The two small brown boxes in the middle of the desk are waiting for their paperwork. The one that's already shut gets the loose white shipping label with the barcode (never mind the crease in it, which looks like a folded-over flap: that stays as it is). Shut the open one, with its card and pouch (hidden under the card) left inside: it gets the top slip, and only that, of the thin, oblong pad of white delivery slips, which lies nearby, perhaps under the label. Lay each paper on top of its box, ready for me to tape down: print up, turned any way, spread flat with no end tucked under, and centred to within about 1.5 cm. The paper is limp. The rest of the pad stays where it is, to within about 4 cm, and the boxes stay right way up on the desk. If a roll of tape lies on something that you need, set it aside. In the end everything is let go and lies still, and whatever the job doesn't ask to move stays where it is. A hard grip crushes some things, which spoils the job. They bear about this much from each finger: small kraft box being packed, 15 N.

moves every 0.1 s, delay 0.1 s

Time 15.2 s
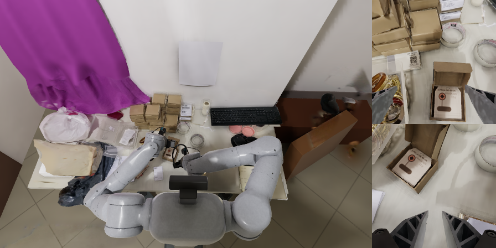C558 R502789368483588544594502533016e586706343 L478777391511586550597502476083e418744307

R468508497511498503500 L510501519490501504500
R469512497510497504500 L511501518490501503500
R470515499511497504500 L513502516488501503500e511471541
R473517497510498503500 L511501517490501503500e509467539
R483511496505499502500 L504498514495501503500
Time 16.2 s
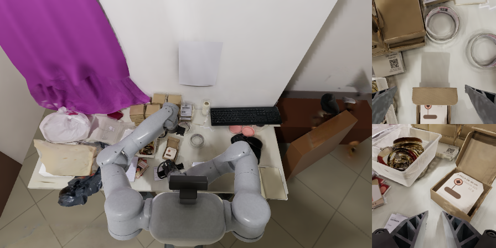C558 R479798369470564571592500539016e565721345 L489780403504599516596500472083e430722339

R498503499 L503500507496501502500
L504501505494501502500
L501499507494500503500
L501499508495500503500
L500499508496501503500
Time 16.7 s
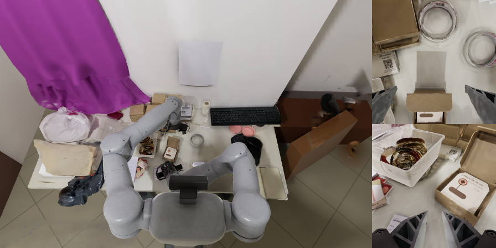C558 R477799368469562572592500539016e563722344 L491781405503600505596499472082e435709347

L499498507496501503500e525447514
Re498496502 L495497507498500503500
Re498496502 L491496509502500504500
L498499502
hold
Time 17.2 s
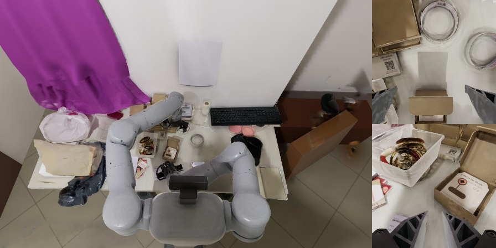C558 R478799368469562573592500539016e562722344 L491781407500600500596500471082e442694352

hold
hold
hold
R499509506 L500505500500500500473
R499518513500502500500 L500511500500501500473
R502518514 L500514499499501500460
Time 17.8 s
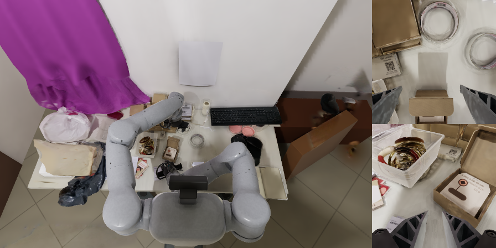C558 R477801371470561573592500538016e562722344 L491782408500600501596500470064e442694352

R503513510 L500514498499501500471
R503507507 L498514499500501501482
R503504504 L499515498499501500494
R502502502 L498512494
L496509492
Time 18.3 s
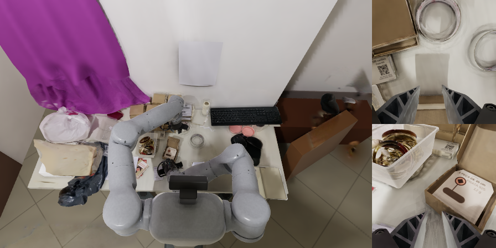C558 R478805375471561573593500537016e561724343 L491788407501600500595500469026e444696352

L495503488e492489499
L494499485e489484499
L492493487
L493493487
L493496483
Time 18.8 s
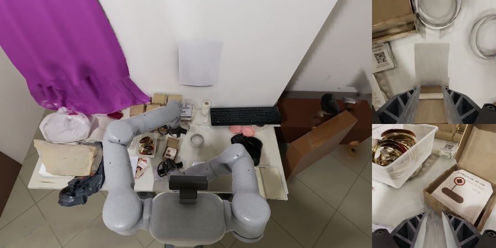C558 R478806375471561573593500537016e562724343 L490788401500600500595500468026e439692351

L492498479
L491502476
L491505476
L491510476e486495494
L491513477e488498495
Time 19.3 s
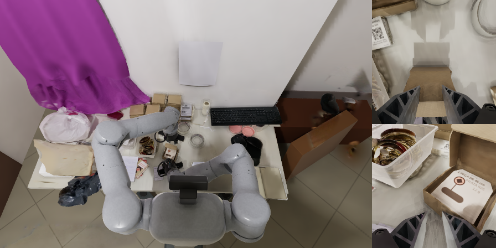C558 R478806375471562573593500537016e562724343 L486789390501600500595499469026e431690348

L492515481
L494516486
L496516488
L497514491
L498511494
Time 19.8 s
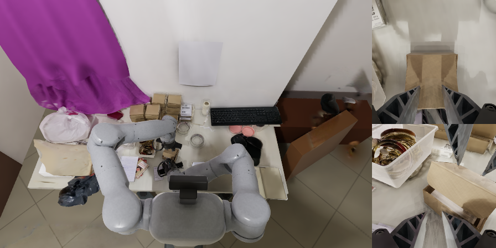C558 R478806375471562573593500537016e562724343 L483795383500600500595500468026e427691346

L498510496
L499508496
L499507497
L499507498
L499507498
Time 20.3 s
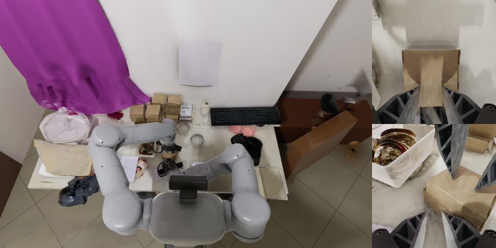C558 R478806375471562573593500537016e562724343 L483800381500600500595500468026e427693346

L499506499
L499505499
L500504499
L500503499
hold
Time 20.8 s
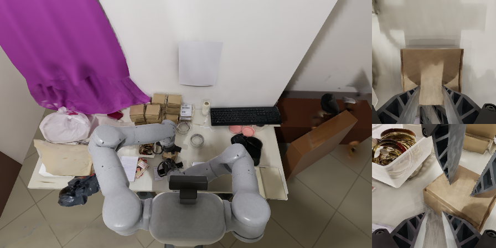C558 R478806375471562573593500537016e562724343 L483801381500600500595500468026e427694346

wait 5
R500488491 L499496500
R500475483 L498492499500501500500
R498480488 L499493499
R508482493 L498492499500506500500
R521479492 L497490498500510500500
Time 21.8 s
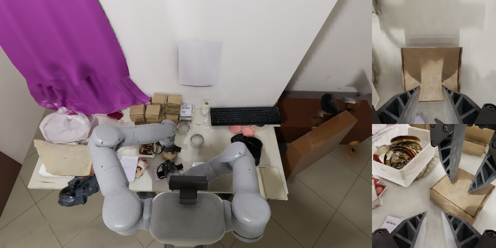C558 R479800370471562573593500537016e563721344 L482800380500600500594500466026e426693346

R527476490 L497488498501511500500
R518484495 L498492499501507500500
R520488498 L497494498500507500500
R527486497 L495493496500510500500e498488499
R535484496 L494491495500511500500e497485498
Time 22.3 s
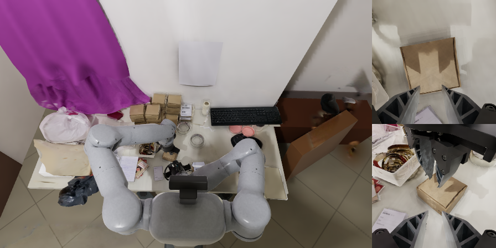C558 R490791366470562573593500538016e573715345 L481797379500600500587500451026e424691345

R524488498 L494493498500507501500
R524490498 L495496497500507500500
R530489496 L493497495500510500500
R536488496 L492496493500511500500e498486498
R524491498 L495496496500507500500e503482501
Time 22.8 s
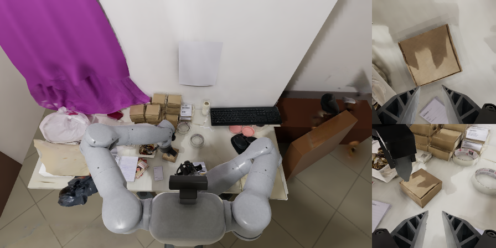C558 R505786363470562573593499538016e587708342 L478795377500600500577500437026e422687344

R525493498500501501511 L494497497500508501500
R530494496500500501511e533488480 L494499495500510500500
R539494496500501500506 L492500492500511500500
R527496498 L494499495500507500500e505483501
R527496498500501499512 L494499495500507500500e509479502
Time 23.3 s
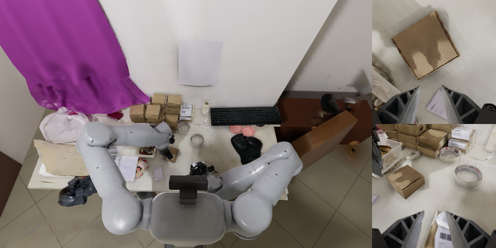C558 R517783361469562572592500539026e600702335 L475795375500600500566500425026e421684343

R530494496501500500512 L491498497501511501500
R538494496501502500506 L491499494500511501500
R527496498 L495499495500506500500
R527496498500501500511 L495499495500507500500e508485501
R530494496500500500511 L493500495500510500500e510482501
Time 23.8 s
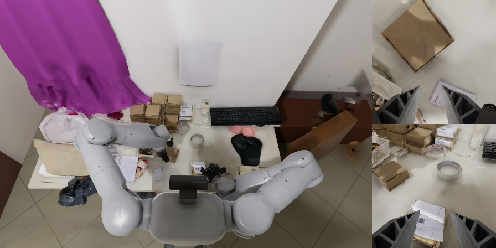C558 R533782359470562572592500538040e614695321 L472795371501600500553499415026e423677343

R539494497501502500506 L490499495501512501500
R526494500e521495453 L494499496500507501500
R528494500501503500512e520501437 L495499495500506500500
R532493497501502500512 L493499495500510500500
R540492499501504501506 L492500493500511500500e504489499
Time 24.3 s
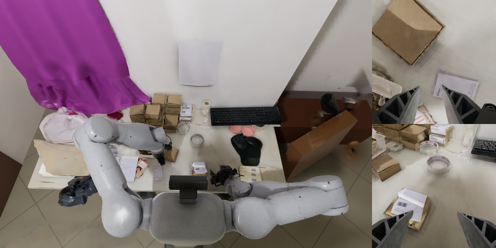C558 R546781355469563571591499542056e624691294 L469795369500600500538500407026e425672343

R531492503501506503500e489527401 L495499496500507500500e505490500
R540495500501507501512e484507433 L495499497500507501500
R536497496501503500512 L496499498500509500500
R534498495500503499506 L497499496500509500500
R528498496 L497499498501507500500
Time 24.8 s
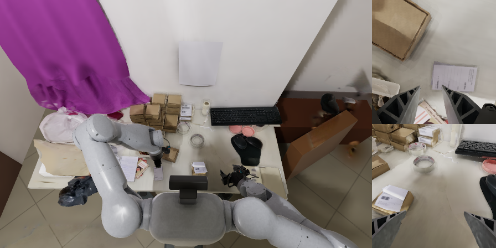C558 R561778354469561573592500539070e621698254 L466796367500600500523500403026e426669343

R518498498 L499499498500504500500
R515499499500501500512
R513498499500500500512
R513498500501501499506
R510498500
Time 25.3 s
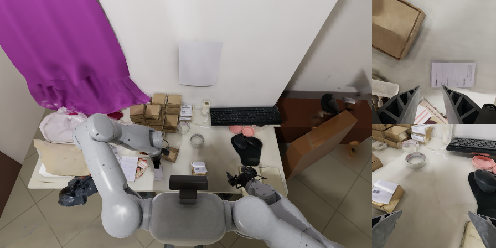C558 R568778353470562572592501538081e618696247 L466796366500600500518499402026e426668342

R508498500
R508497501
R507498501
R507498500
R506498500
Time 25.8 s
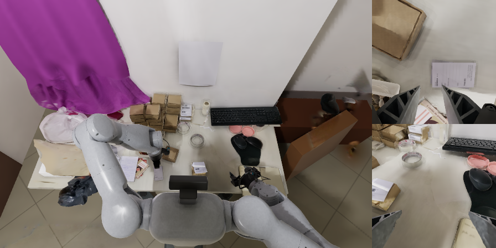C558 R572777352471562573593500537081e616695244 L466795366500600500518500402026e426668342

R504498501
R502498502
R501498502
R501498501
R501498501
R500499502
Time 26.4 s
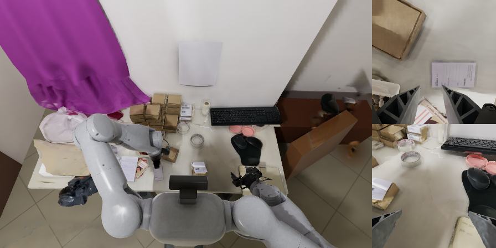C558 R574777352471562573593500537081e616695243 L466795366500600500518500402026e426668342

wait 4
L501511498500501500500
L503520497
L503522496500502500500
L503517497
L501513498
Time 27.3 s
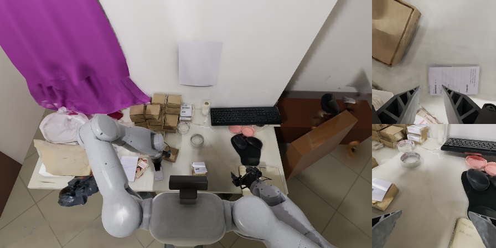C558 R574777352471562573593500537081e616695243 L467802365500600500515500401026e428672345

L500512500
L500510501
L500509500
L500508500
L500508500
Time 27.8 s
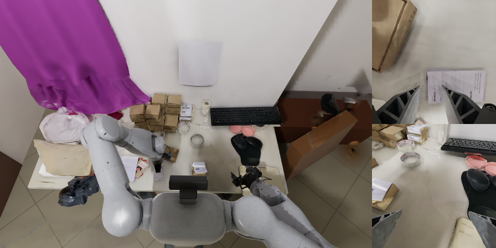C558 R574777352471562573593500537081e616695243 L467807365500600500515500401026e429676346

L500508501
L500506501
L500503501500500501474
L500502501500500500474
L500501501500500500488e496504499
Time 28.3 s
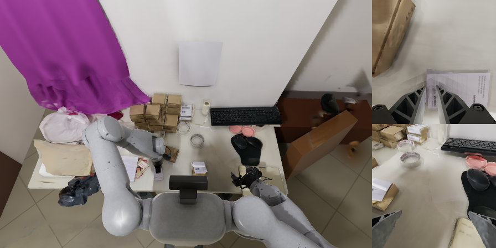C558 R574777352471562573593500537081e616695243 L467809365500600500515500401012e430678347

L500501500500499500492
L500501499500499500492
L499501500500500500492
hold
hold
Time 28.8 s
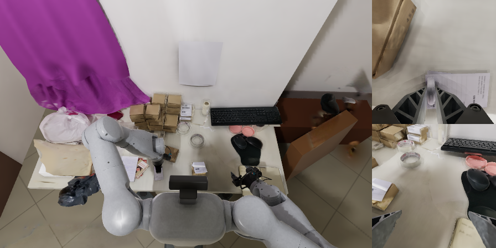C558 R574777352471562573593500537081e616695243 L467809365500600500515500401008e429679347

hold
hold
L501485501500504500492
L502470501500509500492
L503454504501513500492
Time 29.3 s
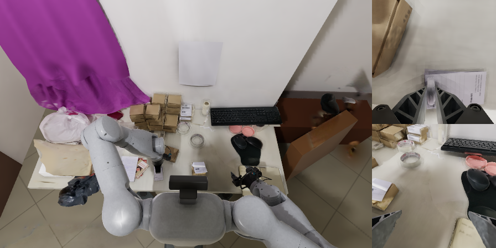C558 R574777352471562573593500537081e616695243 L467808364500600499513499401008e429678346

L503446504501516500492
L514447512501518500492
L523452517501518500492e510471491
L521472516502513500492e509487497
L515490512502507499492
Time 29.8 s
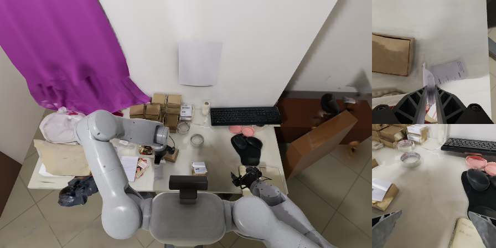C558 R574777352471562573593500537081e616695243 L472784367499600498483498401008e431659341

L509498505500506500492
L508499504500505500492
L508499504500504500492
L508499503500504500492
L507499504500505500492
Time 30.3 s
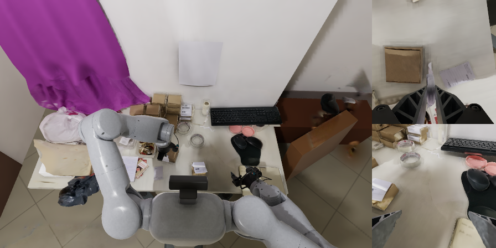C558 R574777352471562573593500537081e616695243 L478781371500600500473500404008e435658342

L506500503500504500492
L504500502
L502500500
hold
hold
